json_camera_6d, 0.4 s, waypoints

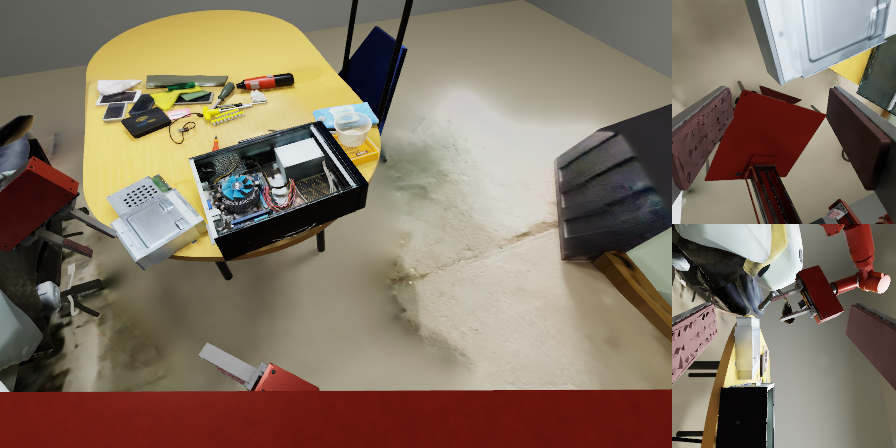R -184 215 502, -91 -35 24, 1 -60 -80, 79. L -479 35 642, 44 50 74, 79 -61 -6, 56. Base. Head 0 53. Camera 655, 1 -60 -80
{"right": {"position": [-0.184, 0.215, 0.502], "rotation": [-0.421, 0.724, -0.546, 0.015, -0.596, -0.803], "gripper": 0.079}, "left": {"position": [-0.479, 0.035, 0.642], "rotation": [-0.425, -0.610, 0.669, 0.789, -0.612, -0.057], "gripper": 0.056}, "base": [0.000, 0.000, 0.000], "head": [0.000, 0.925]}

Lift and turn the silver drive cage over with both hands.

{"right": {"position": [-0.184, 0.215, 0.502], "rotation": [-0.422, 0.723, -0.547, 0.017, -0.597, -0.802], "gripper": 0.077}, "left": {"position": [-0.478, 0.034, 0.643], "rotation": [-0.425, -0.613, 0.666, 0.788, -0.612, -0.060], "gripper": 0.056}, "base": [0.010, 0.017, -0.017], "head": [0.000, 0.918]}
